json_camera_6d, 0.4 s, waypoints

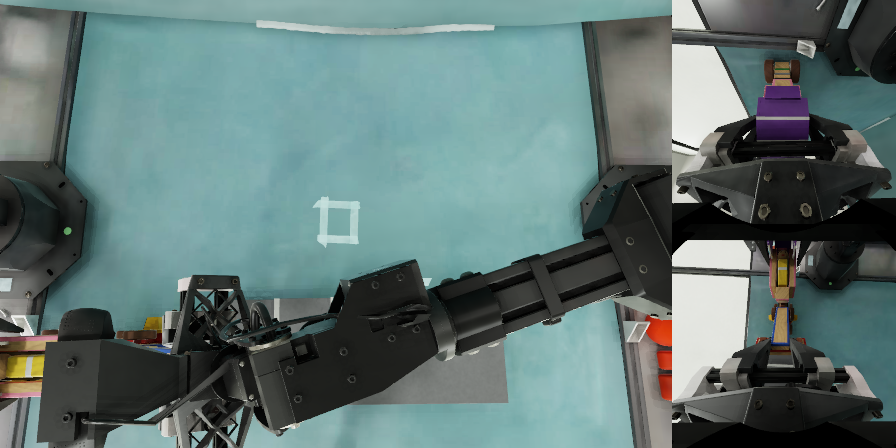R -149 137 435, -57 21 80, -5 -97 22, 31. L -362 154 490, 39 17 91, -6 -98 21, 67. Camera 668, 1 -21 -98
{"right": {"position": [-0.149, 0.137, 0.435], "rotation": [-0.821, -0.090, -0.563, -0.047, -0.973, 0.224], "gripper": 0.031}, "left": {"position": [-0.362, 0.154, 0.490], "rotation": [-0.920, 0.131, 0.369, -0.056, -0.977, 0.207], "gripper": 0.067}}

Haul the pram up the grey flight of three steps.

{"right": {"position": [-0.147, 0.142, 0.434], "rotation": [-0.823, -0.080, -0.562, -0.058, -0.973, 0.224], "gripper": 0.000}, "left": {"position": [-0.370, 0.156, 0.498], "rotation": [-0.826, 0.142, 0.545, -0.039, -0.980, 0.196], "gripper": 0.067}}
